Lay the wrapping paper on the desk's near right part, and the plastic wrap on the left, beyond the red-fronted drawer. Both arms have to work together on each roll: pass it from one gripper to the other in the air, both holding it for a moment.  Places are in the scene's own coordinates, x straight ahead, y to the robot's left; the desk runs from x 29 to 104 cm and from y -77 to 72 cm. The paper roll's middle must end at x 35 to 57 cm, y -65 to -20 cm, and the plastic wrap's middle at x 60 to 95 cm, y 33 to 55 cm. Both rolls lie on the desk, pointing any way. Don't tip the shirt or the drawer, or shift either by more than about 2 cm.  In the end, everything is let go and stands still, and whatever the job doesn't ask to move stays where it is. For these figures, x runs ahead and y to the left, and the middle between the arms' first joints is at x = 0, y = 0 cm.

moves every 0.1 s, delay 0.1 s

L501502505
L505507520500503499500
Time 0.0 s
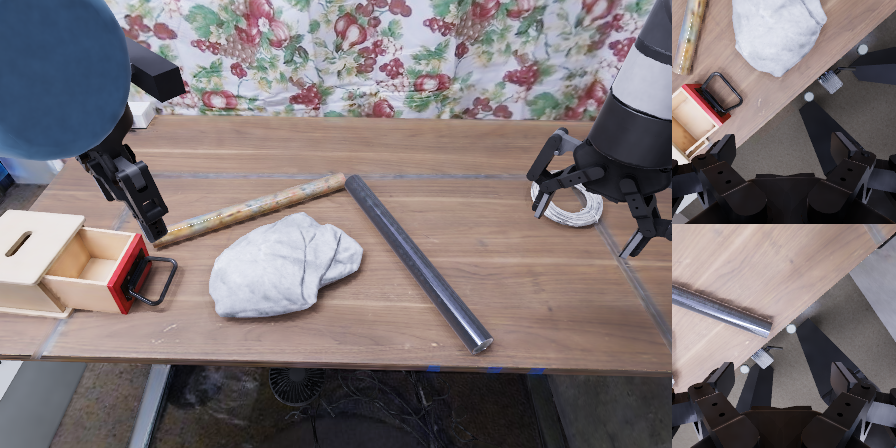C546 R572583326500600496574497433085 L447580328500600502574501433085

L509516542500506497500
L511529567501509495500
L511545592502513493500
L506563611503515492500
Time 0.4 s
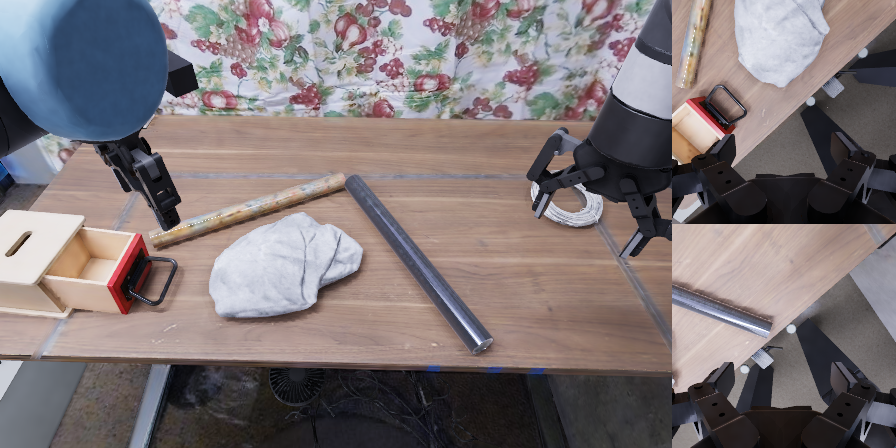C546 R572583326500600496574497433085 L449583337502600502572500430085

L502554591502513493500
L494568597503514493500
L485582600504515493500
L486568579504512494500
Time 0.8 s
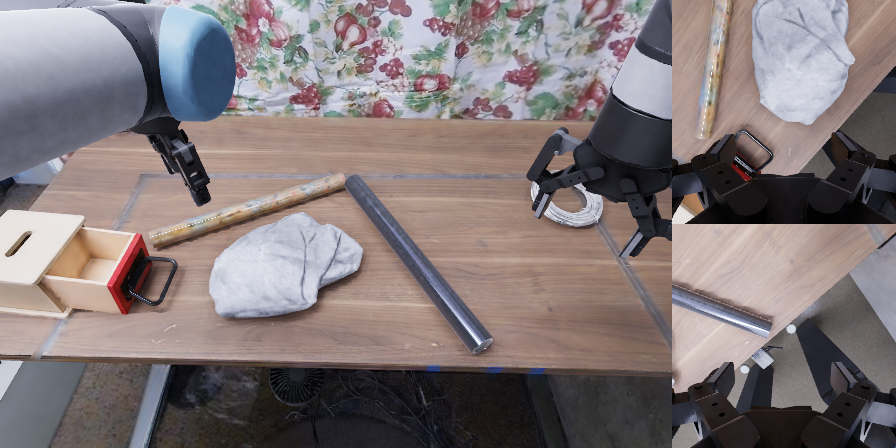C546 R572583326500600496574497433085 L450597361508600503563498422085

L478582581505513494500
L472589577505513494500
L467595573506513494500
L466592563506512495500
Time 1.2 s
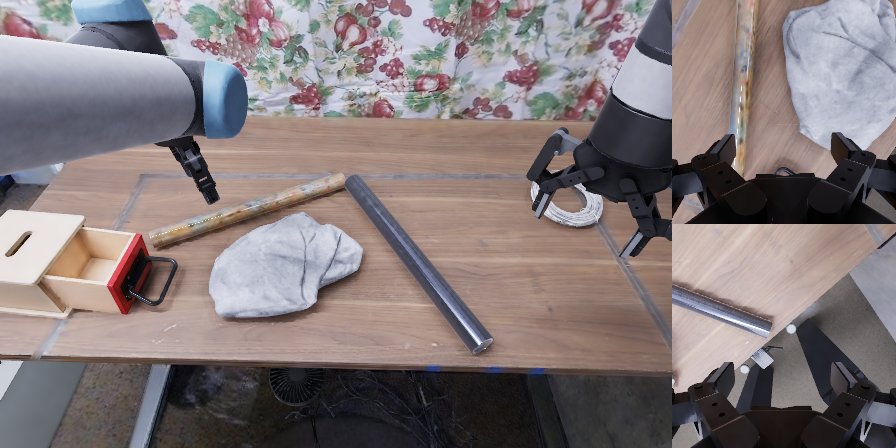C546 R572583326500600496574497433085 L445616382514599506554498416085

L471575547505510496500
L479552530503507498500
L487531516502504499500
L493517508
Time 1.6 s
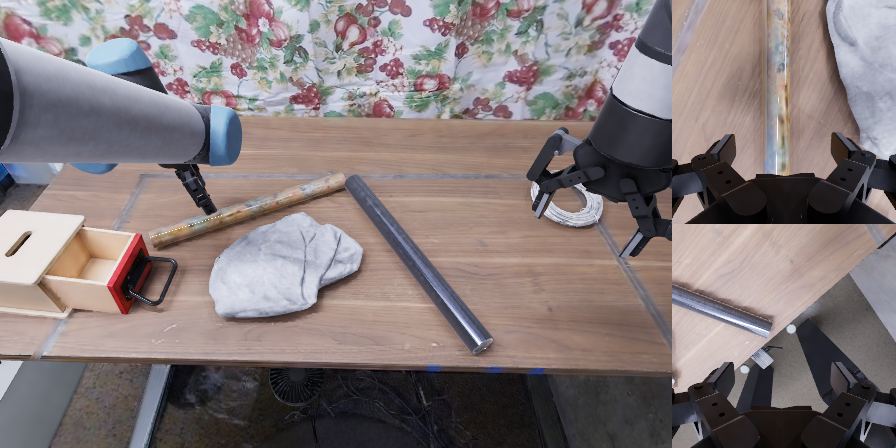C546 R572583326500600496574497433085 L439634394518598509546500411085

L496509503
L498505501
L499503500
hold
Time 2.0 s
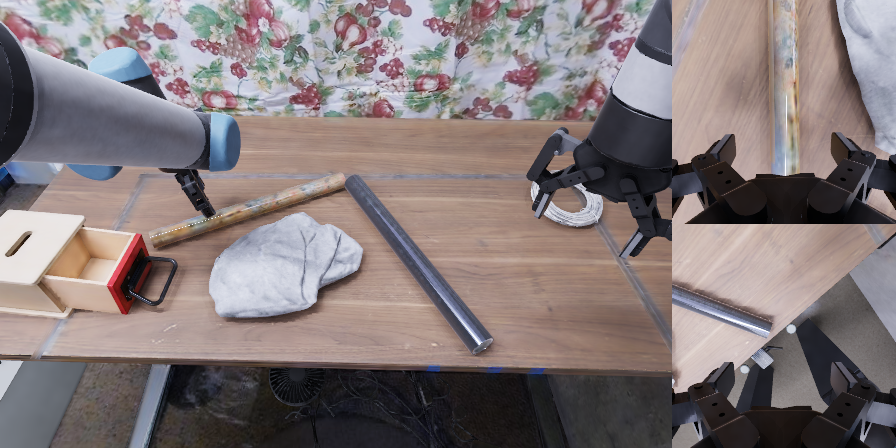C546 R572583326500600496574497433085 L437637396518598510545500411085

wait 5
L503514501
L508540503
L511553503
L510547503
L508534501
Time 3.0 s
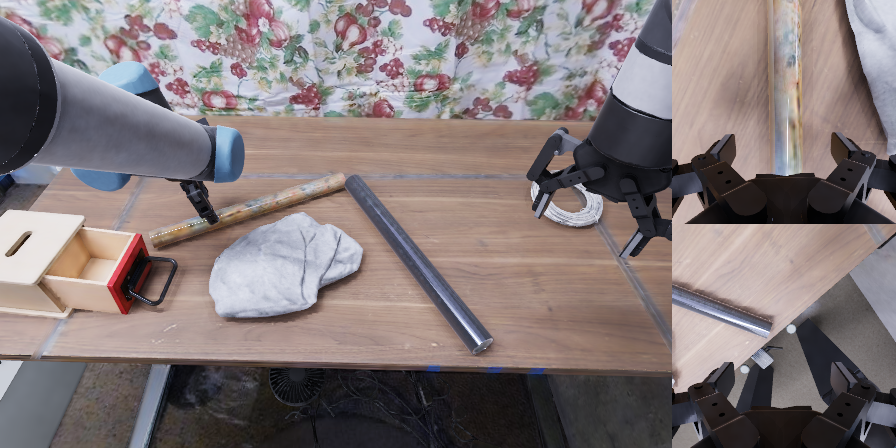C546 R572583326500600496574497433085 L438644397518598510545500411085

L505520500
L503510500
L502505500
L502502499
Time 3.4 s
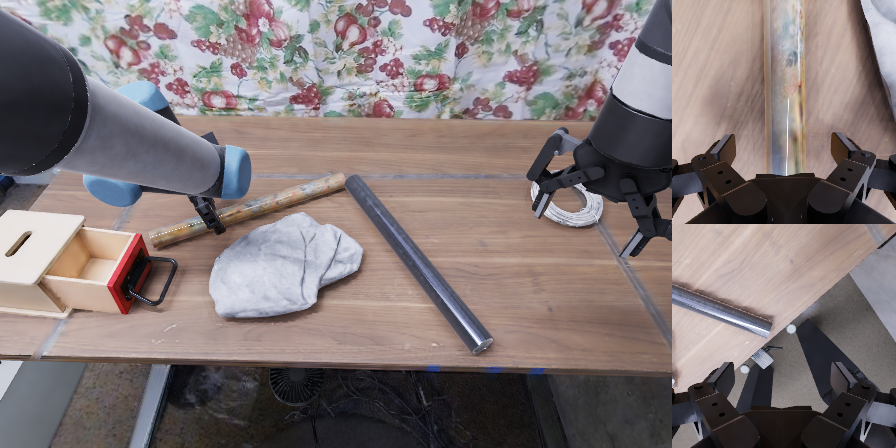C546 R572583326500600496574497433085 L440651397518598510545500411085

L502501499
hold
hold
L501500500500501500460
L501500500500501500460
